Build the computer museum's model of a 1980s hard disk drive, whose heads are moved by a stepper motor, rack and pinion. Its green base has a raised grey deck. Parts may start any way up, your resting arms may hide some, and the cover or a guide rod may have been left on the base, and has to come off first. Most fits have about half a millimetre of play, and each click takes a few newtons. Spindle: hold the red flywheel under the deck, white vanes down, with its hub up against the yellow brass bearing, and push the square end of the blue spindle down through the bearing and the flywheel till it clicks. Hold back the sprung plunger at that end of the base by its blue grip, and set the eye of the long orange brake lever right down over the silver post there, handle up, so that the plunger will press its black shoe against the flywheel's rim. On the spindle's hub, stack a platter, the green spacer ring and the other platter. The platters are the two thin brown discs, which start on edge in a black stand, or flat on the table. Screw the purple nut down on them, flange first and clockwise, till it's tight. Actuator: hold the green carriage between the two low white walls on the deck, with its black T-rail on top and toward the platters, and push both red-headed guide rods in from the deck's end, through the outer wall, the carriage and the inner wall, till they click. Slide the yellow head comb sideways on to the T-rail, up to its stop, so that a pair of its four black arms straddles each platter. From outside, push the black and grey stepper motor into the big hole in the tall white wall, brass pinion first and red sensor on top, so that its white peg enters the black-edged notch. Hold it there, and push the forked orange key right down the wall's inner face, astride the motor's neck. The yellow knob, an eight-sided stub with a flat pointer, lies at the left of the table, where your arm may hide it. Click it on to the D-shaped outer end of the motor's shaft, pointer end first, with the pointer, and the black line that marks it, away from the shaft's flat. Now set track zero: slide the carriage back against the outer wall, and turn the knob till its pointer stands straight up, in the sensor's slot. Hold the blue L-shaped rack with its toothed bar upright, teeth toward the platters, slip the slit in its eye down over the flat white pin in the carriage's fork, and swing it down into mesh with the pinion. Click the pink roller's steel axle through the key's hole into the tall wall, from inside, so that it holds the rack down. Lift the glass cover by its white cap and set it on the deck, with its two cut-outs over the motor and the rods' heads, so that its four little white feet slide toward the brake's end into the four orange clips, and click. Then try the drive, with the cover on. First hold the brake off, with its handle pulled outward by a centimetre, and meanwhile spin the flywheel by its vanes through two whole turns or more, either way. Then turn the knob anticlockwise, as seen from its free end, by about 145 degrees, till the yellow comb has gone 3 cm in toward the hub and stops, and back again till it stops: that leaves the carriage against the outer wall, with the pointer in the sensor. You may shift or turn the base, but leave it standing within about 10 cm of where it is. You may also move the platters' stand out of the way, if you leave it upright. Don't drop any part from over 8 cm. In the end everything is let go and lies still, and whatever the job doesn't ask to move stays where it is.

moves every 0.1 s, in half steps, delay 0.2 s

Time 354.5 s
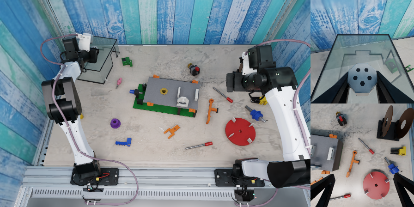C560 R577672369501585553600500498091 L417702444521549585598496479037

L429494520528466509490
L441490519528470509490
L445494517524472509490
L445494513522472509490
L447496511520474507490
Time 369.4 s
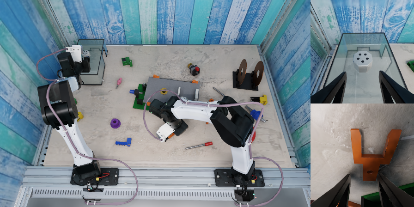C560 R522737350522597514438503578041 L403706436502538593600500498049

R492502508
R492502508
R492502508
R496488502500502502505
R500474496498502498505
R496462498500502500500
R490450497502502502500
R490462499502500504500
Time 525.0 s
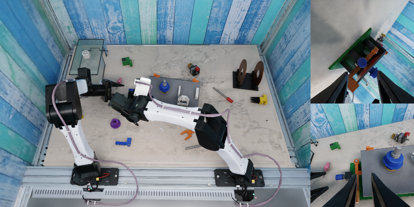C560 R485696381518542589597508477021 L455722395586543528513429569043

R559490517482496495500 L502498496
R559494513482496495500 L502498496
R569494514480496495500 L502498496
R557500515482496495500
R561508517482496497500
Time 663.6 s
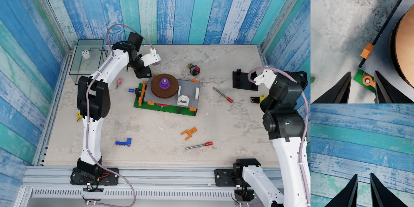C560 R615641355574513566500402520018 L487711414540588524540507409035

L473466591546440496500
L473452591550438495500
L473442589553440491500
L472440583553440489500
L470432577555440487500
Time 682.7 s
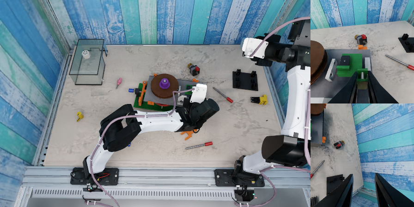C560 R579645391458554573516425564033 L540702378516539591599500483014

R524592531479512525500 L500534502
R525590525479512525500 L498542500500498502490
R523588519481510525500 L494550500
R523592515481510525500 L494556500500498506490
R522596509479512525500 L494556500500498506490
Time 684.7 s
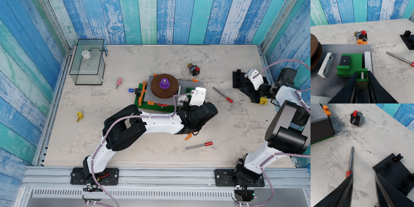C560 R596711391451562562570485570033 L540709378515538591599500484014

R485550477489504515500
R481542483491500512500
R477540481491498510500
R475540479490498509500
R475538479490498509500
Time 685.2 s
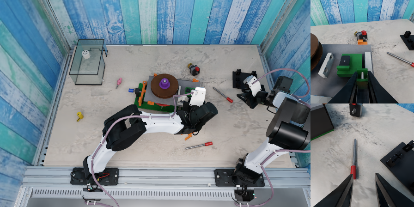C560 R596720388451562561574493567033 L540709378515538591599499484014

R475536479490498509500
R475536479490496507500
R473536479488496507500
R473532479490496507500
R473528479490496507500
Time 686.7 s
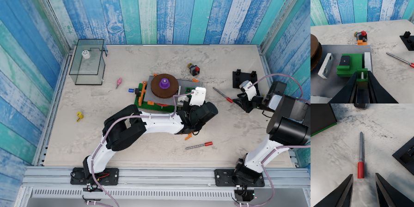C560 R593727386448563558574500567033 L540708378515538591599499484014

hold
hold
hold
hold
R497514512504502498500
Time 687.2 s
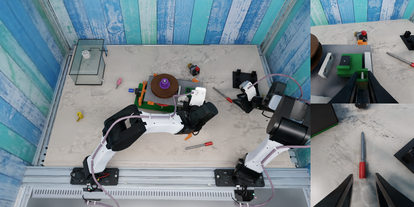C560 R592727385447563557574501567033 L540708378515538591599499484014

R495524520506502496500
R497528526508502496500
R503520528510504495500
R507512528510504495500
R505510524508504494500
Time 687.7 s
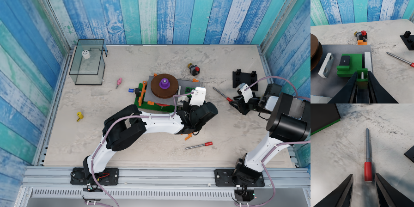C560 R590732385445563555573504568033 L540708378515538591599499484014

R505510522506504494500
R507508518504504494500
R507508514504504494500
R507510512502504494500
R506510508500502494500
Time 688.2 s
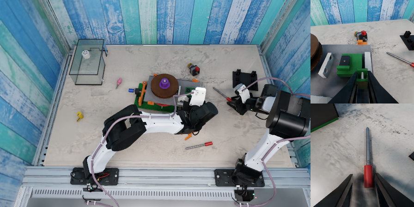C560 R588735387445562556573503569033 L540708378515538591599499484014

R507508510502502494500
R511504511502504494500
R511502511504504494500
R511500511504504494500
R511500511504504494500
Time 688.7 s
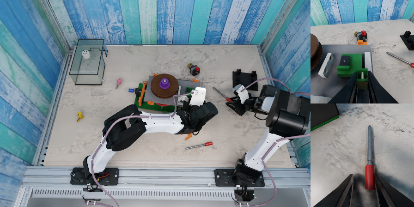C560 R587736386444562555572505569033 L540708378515538591599499484014

R511500511502504494500
R511500511502504494500
R510502509502504494500
R508500506
R506500504
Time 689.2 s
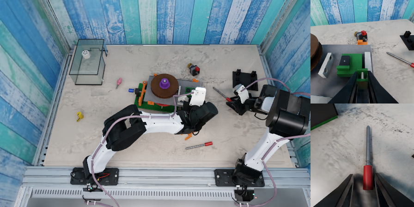C560 R588736387445562556573503568033 L540708378515538591599499484014

hold
hold
hold
hold
R498500498500500500478
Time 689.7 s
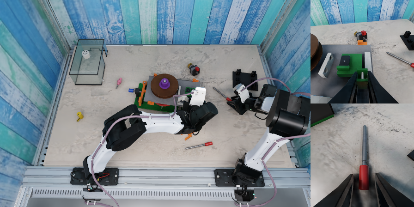C560 R589737388447563557574501568033 L540708378515538591599499484014

R500500500500500500478
R500500500500500500488
hold
hold
hold
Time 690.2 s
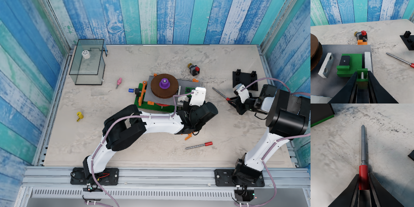C560 R588737388447563557574501568014 L540708378515538591599499484014

R500500500500500500486
R500500500500500500486
R500500500500500500487
hold
hold
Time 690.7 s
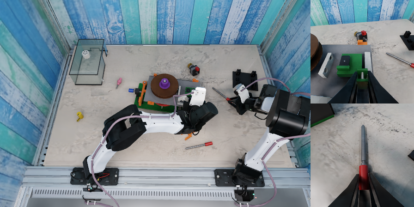C560 R588737388447563557574501568014 L540708378515538591599499484014

R497490490494498502490
R493482480488498503490
R495452486492496502490
R496424494498492498490
R492416496502478494490
R490416495507464490490
R479432481504452492490
R468444460500444496490
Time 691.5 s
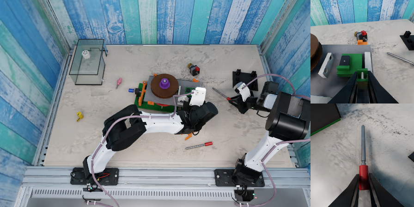C560 R588731386445566552571504570014 L540708378515538591599499484014

R459446446498438502490
R453448440496436508490
R446444429495436518490
R440438417495438524490
R445440435497450526490
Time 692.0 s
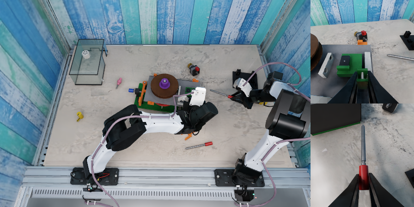C560 R586722383437570534546498589014 L540708378515538591599499484014

R452442457499462524490
R457454480501476522490
R459464488501486520490
R460470494499492518490
R468472496499496516490
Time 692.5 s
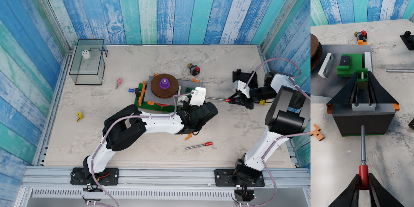C560 R580717376428567516522499598014 L540708378515538591599499484014

R470474494497496516490
R470476494497498516490
R468478492497498516490
R472478493497498514490
R478480493497500514490
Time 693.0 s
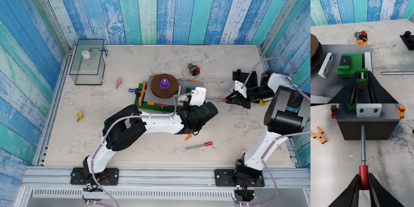C560 R577717376426566514518499598014 L540708378515538591599499484014

R482480493497502514490
R484480493497502514490
R484480493497502514490
R484480493497502514490
R486482493495502512490
R488484491495502510490
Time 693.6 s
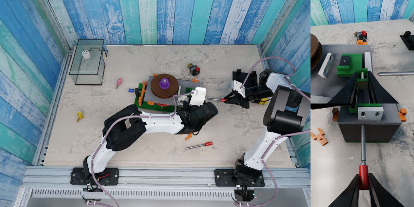C560 R575716376425565513517499599014 L540708378515538591599499484014

R492488492496500506490
R494492492
R498496494
R500496498
hold
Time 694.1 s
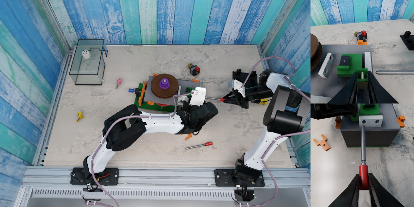C560 R574714375422561513517501598014 L540708378515538591599499484014

hold
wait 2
R500498506
R500498508502502498490
R497498510
R497498510
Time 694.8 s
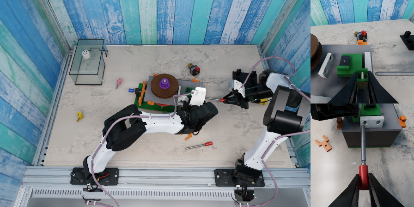C560 R573714375422561512517502599014 L540708378515538591599499484014

R499498510
R501498510
R503498510506500496490
R503498510506500496490
R503498510506500496490
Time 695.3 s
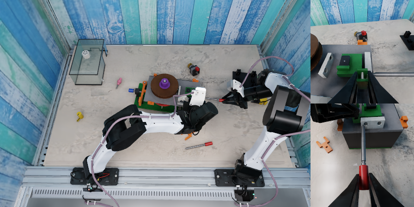C560 R572714375422561511517504598014 L540708378515538591599499484014

R503498510506500496490
R504498508
R502498504
hold
hold
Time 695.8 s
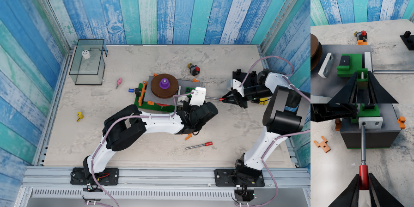C560 R572714376422561513518502598014 L540708378515538591599499484014

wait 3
R502502502
R504502502498502496490
R502502502
hold
hold
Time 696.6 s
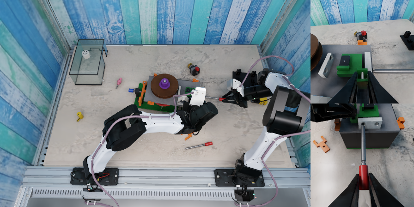C560 R572714376422562513518501598014 L540708378515538591599499484014

hold
hold
hold
hold
hold
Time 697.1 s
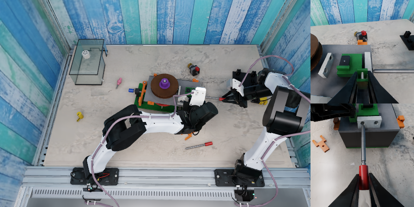C560 R572714376423563513518502598014 L540708378515538591599499484014

hold
R498498498
R498496498502498502490
R498496498
R498498498500498504490
R496498500
R494500502
R490498501
R488498499
R488498499
R492500500
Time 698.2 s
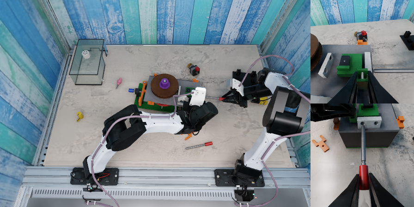C560 R572714376424563513518501598014 L540708378515538591599499484014

R494500502
R496500502
R496500502
R496498502
R496500502
R496500500
R496500500
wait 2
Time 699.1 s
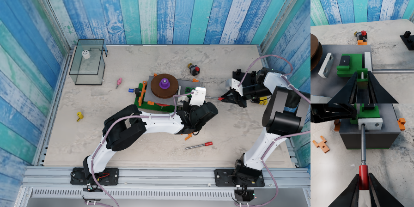C560 R571714376423563513517501599014 L540708378515538591599499484014

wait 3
R506502492496500496490
R513502489494500492490
R513502489494500492490
R519500489495500490490
R522496491495500488490
R522496491495500488490
R516496497497500490490
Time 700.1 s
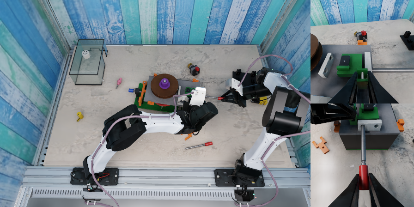C560 R571714376423562513517501598014 L540708378515538591599499484014

R514498501500500492490
R510502501498500492490
R508504498498500492490
R508504498498500492490
R512504499498500492490
R512504499500500492490
R512504499500500492490
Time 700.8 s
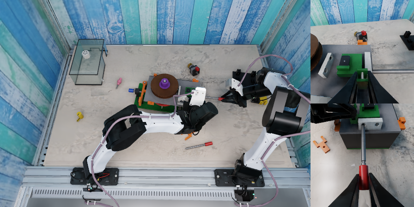C560 R571714376423563512518502598014 L540708378515538591599499484014

R512504499500500492490
R512504499500500492490
R512504499500500492490
R508502500
R506500500
R502496502
R502496502
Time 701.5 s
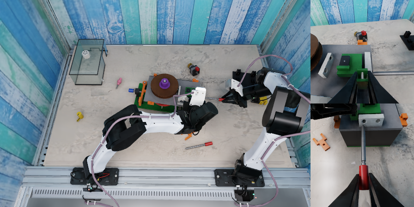C560 R572715376425565512517502598014 L540708378515538591599499484014

R500496502
R500496502
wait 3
R500496502502500504490
R498494504504500508490
R500496504501500510490
R502496502501502512490
R502498502501502510490
R500498502499502510490
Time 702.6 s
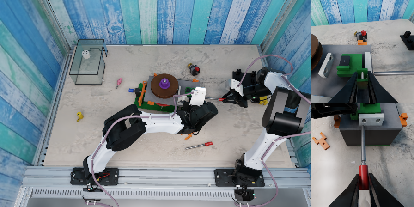C560 R573714376426566512517501599014 L540708378515538591599499484014

R496500502499500510490
R496500500499500510490
R496500500499500510490
R496502500498500508490
R496504498496500506490
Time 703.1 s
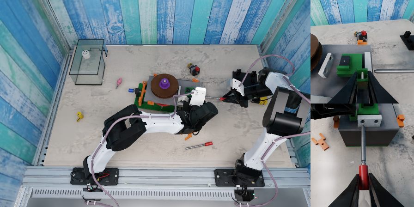C560 R573714376425564514518500598014 L540708378515538591599499484014

R498506498496500504490
R498506498
R498506496
R500502498
hold
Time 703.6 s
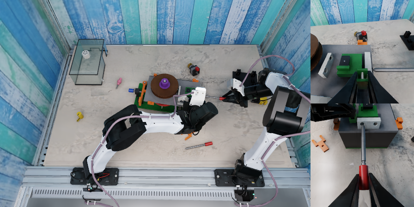C560 R573714376423562514518500598014 L540708378515538591599499484014

hold
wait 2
R500500500500500502490
R498500500
R498500500500500504490
R498500502
